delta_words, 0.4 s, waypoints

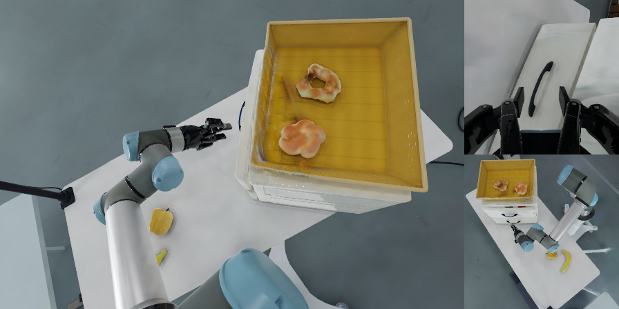R -153 737 334, 70 61 37, 55 -79 28, 50. Camera 890, -16 93 32, 99 17 0

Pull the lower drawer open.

R right 44 down 43 near 4 tipaway 18 cw 12 tipright 5 close 22
